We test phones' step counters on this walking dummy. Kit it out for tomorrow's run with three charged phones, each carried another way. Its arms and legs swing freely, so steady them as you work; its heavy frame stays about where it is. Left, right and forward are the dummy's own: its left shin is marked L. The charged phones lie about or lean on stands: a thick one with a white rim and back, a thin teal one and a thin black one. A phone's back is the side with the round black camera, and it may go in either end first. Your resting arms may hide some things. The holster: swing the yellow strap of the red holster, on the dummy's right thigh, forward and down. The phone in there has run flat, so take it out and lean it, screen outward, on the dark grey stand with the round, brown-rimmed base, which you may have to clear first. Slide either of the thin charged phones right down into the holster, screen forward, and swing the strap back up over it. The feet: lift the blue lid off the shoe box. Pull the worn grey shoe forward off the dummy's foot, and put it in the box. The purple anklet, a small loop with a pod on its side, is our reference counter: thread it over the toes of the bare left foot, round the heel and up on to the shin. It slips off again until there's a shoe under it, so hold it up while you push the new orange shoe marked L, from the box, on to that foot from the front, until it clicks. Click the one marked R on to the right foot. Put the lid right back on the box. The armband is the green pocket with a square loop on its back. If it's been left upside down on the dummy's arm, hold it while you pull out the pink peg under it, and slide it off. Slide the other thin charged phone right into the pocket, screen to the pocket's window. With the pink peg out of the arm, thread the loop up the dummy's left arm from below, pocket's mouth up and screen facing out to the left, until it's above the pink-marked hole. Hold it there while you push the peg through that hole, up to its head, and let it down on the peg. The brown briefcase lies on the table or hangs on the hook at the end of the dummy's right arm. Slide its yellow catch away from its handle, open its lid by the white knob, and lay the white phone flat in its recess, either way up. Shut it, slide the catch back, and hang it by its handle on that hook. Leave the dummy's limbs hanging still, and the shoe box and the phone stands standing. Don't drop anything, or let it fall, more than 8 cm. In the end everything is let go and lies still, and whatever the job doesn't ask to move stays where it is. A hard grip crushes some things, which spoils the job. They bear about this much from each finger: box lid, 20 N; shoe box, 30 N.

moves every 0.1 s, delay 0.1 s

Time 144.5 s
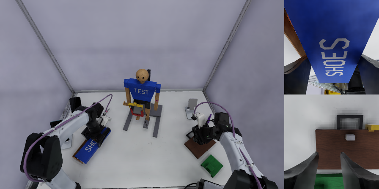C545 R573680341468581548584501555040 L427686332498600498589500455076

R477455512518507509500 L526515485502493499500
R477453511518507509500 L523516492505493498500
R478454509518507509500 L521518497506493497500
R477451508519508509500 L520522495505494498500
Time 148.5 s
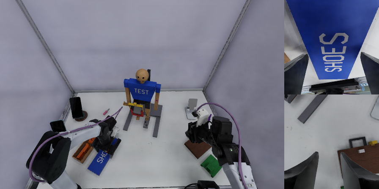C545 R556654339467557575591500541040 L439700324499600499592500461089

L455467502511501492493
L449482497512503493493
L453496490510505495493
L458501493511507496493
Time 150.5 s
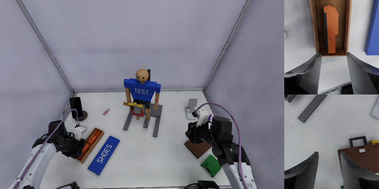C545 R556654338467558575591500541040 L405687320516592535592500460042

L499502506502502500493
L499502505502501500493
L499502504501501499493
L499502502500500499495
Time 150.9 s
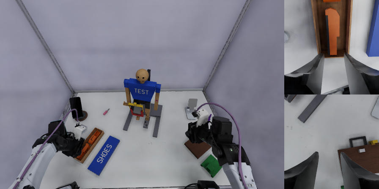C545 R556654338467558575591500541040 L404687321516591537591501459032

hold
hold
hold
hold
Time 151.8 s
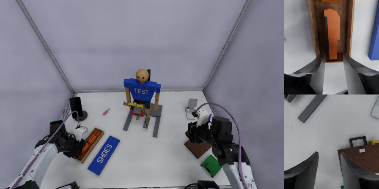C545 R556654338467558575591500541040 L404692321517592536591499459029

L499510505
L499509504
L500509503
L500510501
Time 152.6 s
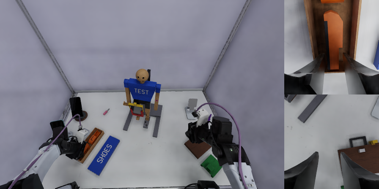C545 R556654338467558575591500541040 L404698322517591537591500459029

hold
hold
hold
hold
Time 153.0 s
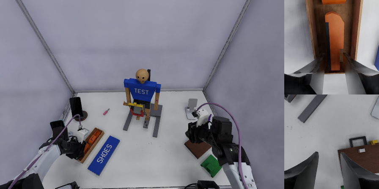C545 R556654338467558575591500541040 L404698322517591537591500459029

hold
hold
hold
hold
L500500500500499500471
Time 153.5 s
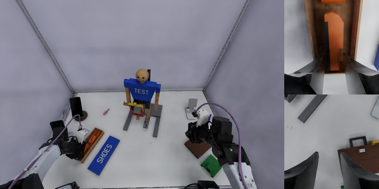C545 R556654338467558575591500541040 L404698322517591537591500459029

L499500500500499501471
L499499500500499501483
L499499500500499501483
L499499500500500501483
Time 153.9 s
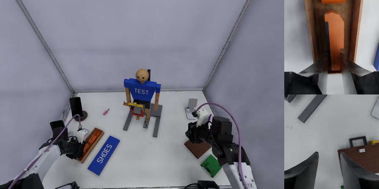C545 R556654338467558575591500541040 L404698322517591537592499460019

hold
hold
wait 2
R493503495503496497512 L499485500
R487505490506493494512 L499471500
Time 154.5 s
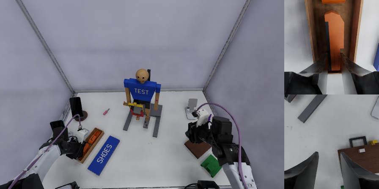C545 R556654338467557575591500541041 L404698322516591537592500460019

R479510483509488489508 L507461499499504499490
R476517480511487486500 L514455500499508498490
R477520481512487485500 L530468493497515495490
R479520483513488484500 L541482485494520492490
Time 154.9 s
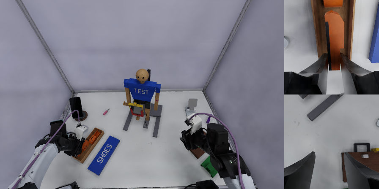C545 R547655331459553574582487555051 L406688323516591538590502457019

R481517485514490484500 L549491481492524490490
R482516487515491483500 L552491483493526489490
R482516487516492483500 L553489487495527489490
R484515489517493483500 L553488489496527488490
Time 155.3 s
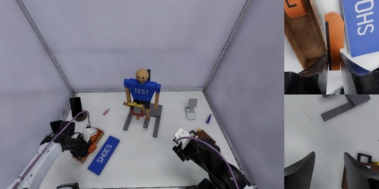C545 R536658322449548571565468569051 L418686319528592527579494438019

R485516490517495483500 L553489489495527488490
R486514492518496484500 L553489489494527487490
R486513492518496485500 L553489489494527487490
R485512492518496486500 L553489489494527487490
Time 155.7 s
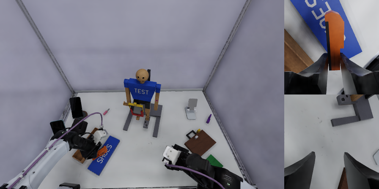C545 R527662314442545568545448573051 L432685316540590514559486420019

R483513492518495485500 L553488488494527487490
R481514491519494485500 L554488488494527487490
R480514490519493485500 L554487487494526487490
R479513489519492487500 L553487487494526487490
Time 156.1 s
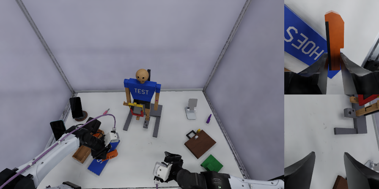C545 R519666308437543565524432569051 L447684314548587498534479408019

R478510488519492488500 L553487486494526487490
R478510487519491488500 L553487486493527486490
R477510486518490488500 L553487485493527487490
R478510487517490489500 L550487485492526487490
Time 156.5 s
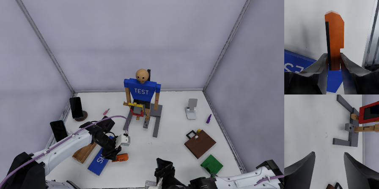C545 R510669301433542561503419559051 L461683312552583482508474404019

R486508494514494492500 L537487487493519489490
R491505497511496495500 L532488487493517490490
R494505499510498496500 L527488487493515491490
R495507499509498496500 L528488488493515491490
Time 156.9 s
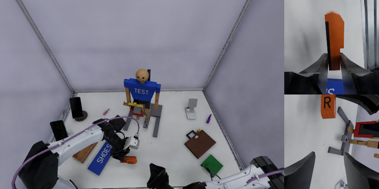C545 R504671296430542558488413548051 L472682310552580470487472405019

R496508499508499495500 L526489487493514492490
R501507502506501497500 L518490488493510493490
R504506504504502498500 L515490489493509494490
R505504505503503500500 L513491490493508494490
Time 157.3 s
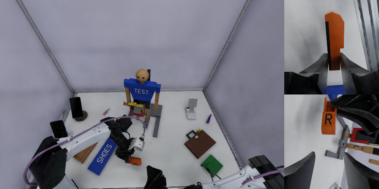C545 R501671294429541557483411543051 L478682309551578463476471407019

R506504506503504500500 L515491491493508494490
R506505506503504500500 L515491490493508494490
R506505506503504500500 L515490490493507494490
R506506505502503499500 L515490490493507494490
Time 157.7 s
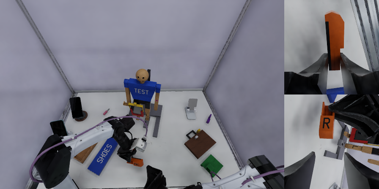C545 R501671295429540558483411542051 L481682309550576459470471409019

R505505503 L512490490493506495490
R503502502 L510491491493505495490
R501501501 L507491491493503496490
L505491492493502496490
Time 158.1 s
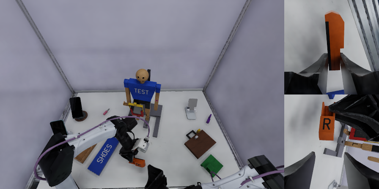C545 R502672296430540560484410541051 L483681309550576457466472410019

L505491492493502496490
L506491493493502496490
L505493494494502496490
L503495495496501497490
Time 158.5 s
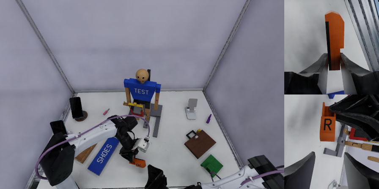C545 R502672296430540560484410541051 L484680308550573454464470412019

L501497496497500499490
L500498498
hold
hold
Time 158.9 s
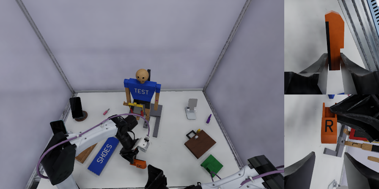C545 R502672296430540560484410541051 L484679307551571451463467413019

hold
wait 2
R492505505499501500500
R486507510
R482509512498502499500
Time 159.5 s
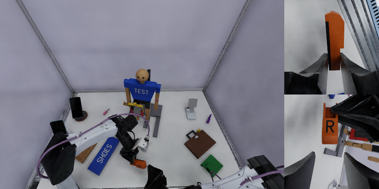C545 R502673296431540560483410541051 L484679307551571451463467413019

R481505511
R481500507499498503500
R481496505499497504500
R482494504500497505500
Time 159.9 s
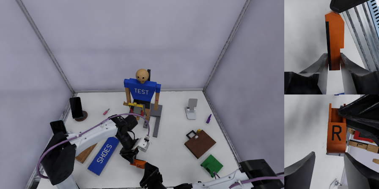C545 R499678300435543563481411542051 L484679307551571451463467413019

R485494503500497504500
R486495503500497503500
R487495504500497503500
R487496505500497502500
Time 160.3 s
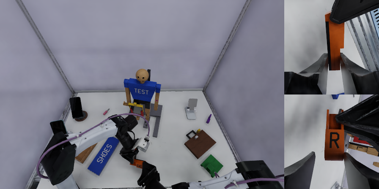C545 R496678302434543562483411543051 L484679307551571451463467413019

R488496504500497502500
R490495502500497502500
R491494500500498502500
R492493499500498503500
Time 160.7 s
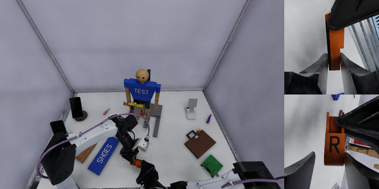C545 R495679303434543561482411543051 L484679307551571451463467413019

R493493499
R493492500500498503500
R494493500
R495494500
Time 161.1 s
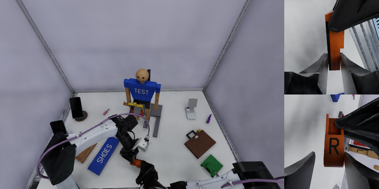C545 R494679303433542561482411543051 L484679307551571451463467413019

R496494500
R497495500
R498496500
R499497500500500501460
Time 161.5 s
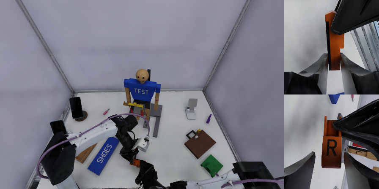C545 R493678303432542560483411542051 L484679307551571451463467413019

R500498500500500500460
R500499500500500500461
R501500500500501500470
R501500500500501500470
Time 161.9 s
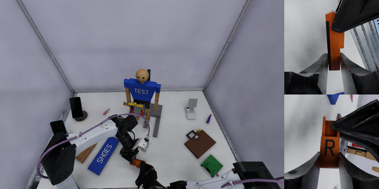C545 R493678303432541560483411542031 L484679307551571451463467413019

R501500500500501500470
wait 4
L501500500500500499517
L501500500500500499517
L501500500500500499515
hold
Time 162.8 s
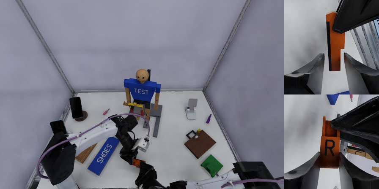C545 R492677303432541560484411542031 L484679307551571451463467413034

R502501501
R501502500
R501502500
L493490507
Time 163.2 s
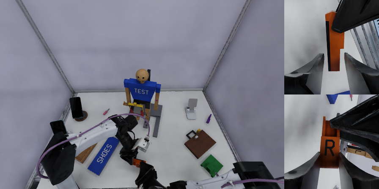C545 R493677303432541561484411543031 L484679307551571452463467413034

L484480515
L483478515
L481481519494494499466
L480489515487489500466
L482496515482485499480
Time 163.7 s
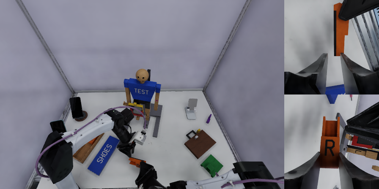C545 R493677303432541561484411543031 L481673313555571455466470411011

L486499515480482497500
R499503505499503503490 L490499514480481495500
R497504509498508507490 L493498512479480494500
R495505514496513513490 L492499512478479493500
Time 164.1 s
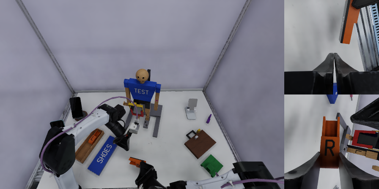C545 R493678303433541561485411543031 L476673320565563456480459411000

R494503519495517518490 L491502513477479493500
R492499523495520522490 L490502515477479492500
R491496524495521525490 L490501516478479491500
R489494523495522527490 L488500517478479490500
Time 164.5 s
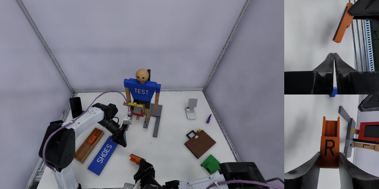C545 R492682308439538569498412547031 L473673325577551462495444417000

R488492523495522528490 L486499518478479489500
R487491523495522529490 L486500522479479488500
R489492523495522528490 L486501524479479488500
R490494523495522527490 L488503528480479489500
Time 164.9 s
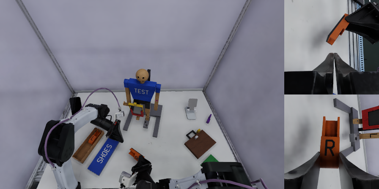C545 R489684314448531579525417549031 L468673332588538472506431428000

R491496523495522527490 L489504531480479489500
R492497523495521526490 L491508537480479490500
R494499523495521525490 L492511541480479491500
R496498517497516519490 L496510533485484493500
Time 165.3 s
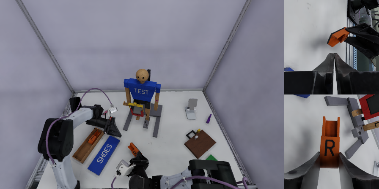C545 R487684320459526587551427546031 L464674342595527487515420442000

R497499515497515517490 L499512535487486495500
R498501514497514515490 L501513539488486496500
R498502515497514514490 L501516543488486497500
R499505517496515513490 L502513547488484496500
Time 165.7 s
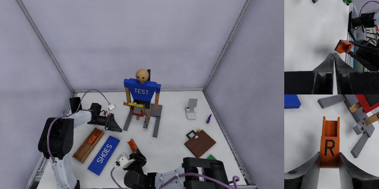C545 R484684324467523592569440540031 L464678352597523498520413454000

R500507517496516513490 L504507551488483495500
R501507515496515511490 L505502547491484496500
R502508516496516512490 L506490547491483492500
R502509517495518513490 L507480545491483489500
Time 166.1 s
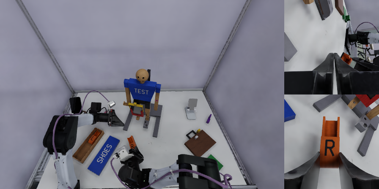C545 R482685328476523594582452532031 L466680364598518508520407468000

R504508515496515510490 L506481534493485490500
R505509514496515509490 L511481535494487491500
R507510513496514508490 L517481537495489491500
R505510514496514508490 L520483541496489491500
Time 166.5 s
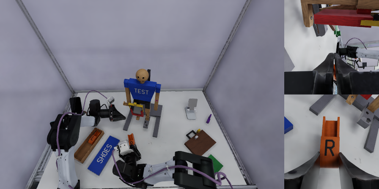C545 R480686332486525596591465522031 L467675374598510518514403479000

R505510515496515509490 L526487546499491493500
R506510515496516509490 L528489546501492495500
R507510514496516509490 L527492547503493497500
R507510515496517510490 L531496543502493498500
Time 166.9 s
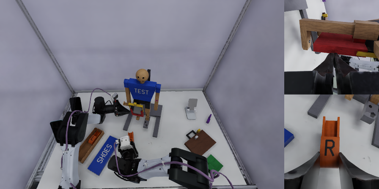C545 R478687336494528596597479512031 L474672385598505521509402483000

R508511516495518510490 L534500539501494499500
R510510513496515507490 L527504529499494499500
R511510512496515506490 L528505523498494500500
R512510510496513505490 L525506518498494500500
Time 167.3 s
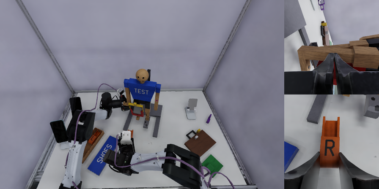C545 R476689341504533594600493498031 L484671394598503521507402480000

R509510510496513505490 L525504518499493500500
R510509507496510502490 L521504515499494500500
R511509508496508501490 L516506506496494501500
R512509510496506500490 L509508503495494501500
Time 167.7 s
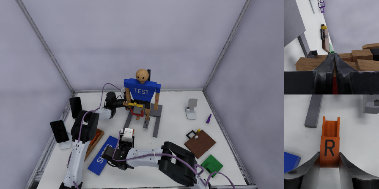C545 R476690344511535593599502487031 L491672396598503521507402481000

R511508511496505499490 L505508502495494502500
R510507511496504498490 L501508500494494502500
R508506509497502497490 L500506498494494502500
R508506508497501497490 L499503496495495502500
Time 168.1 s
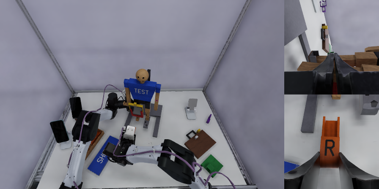C545 R477690347515537592598505482031 L492675395597506522509401487000

R508506508497500496490 L499497496497495501500
R508506510497500496490 L500491495499496501500
R507506508498499496490 L500486497501496500500
R506506505498499495490 L501483500502496500500
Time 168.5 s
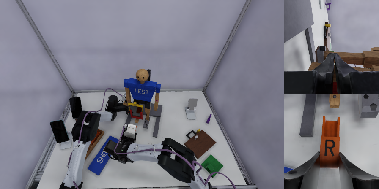C545 R478690350516537591598506480031 L491679393597509523511401495000

R505507502497498495490 L502482502503496500500
R506508500497498495490 L502483502504496500500
R507508500497499495490 L502483502504496500500
R508508500497499495490 L502484502504496499500
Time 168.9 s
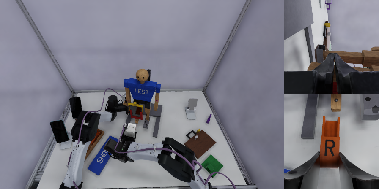C545 R477690351515537591598506481031 L491679392597510523511401496000

R508507499497499495490 L502485502504497499500
R506506499498499496490 L501489503503498499500
R503503499499500497490 L500495502
hold
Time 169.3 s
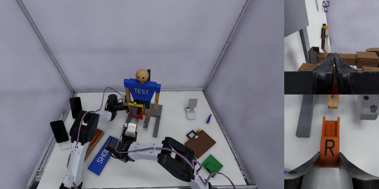C545 R479691351516539591598502482031 L492675393596509526511401494000

hold
hold
hold
L499502500
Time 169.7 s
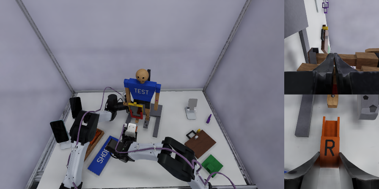C545 R480692350516539591598501482031 L492675393596509526511401493000

L499502500
R498498501 L499503500
R498497501 L499503500
R498497501 L499503500
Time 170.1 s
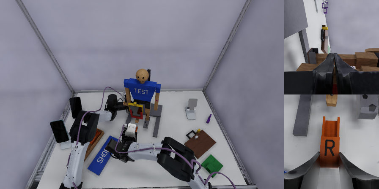C545 R480692350517539590598500482031 L492674393596508526511401493000

R499498500 L500503500
R499498500 L500503499
R500498507502500502490 L500502499
R500498513503501502490 L500502499
R502498517503501502490 L500502499
R505499519 L500502499
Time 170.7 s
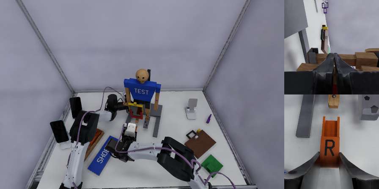C545 R479691352516538591598502481031 L492674393596508526511401493000

R505500515 L500503499
R503502508 L500503498
R501503503 L499503497498500501500
R501504501 L499504496497500501500
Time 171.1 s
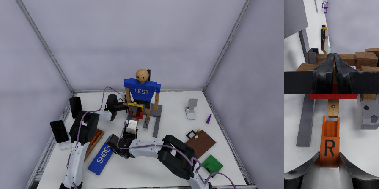C545 R480690356517537591598504480031 L492675393596508526511401493000

R502504501 L499503495496500501500
R502504501 L499500494496500502500
R502504501 L498499494495501502500
R502504500 L498499493495501502500
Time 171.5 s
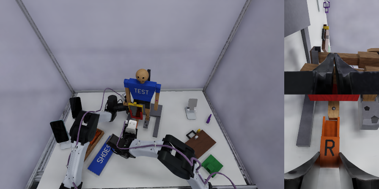C545 R480690356517537591598503480031 L491676392596510527511401495000

R502504500 L499498492495502501500
R502503500 L499498492496502501500
R502501503 L499498492496502501500
R503500506 L500498492496503501500
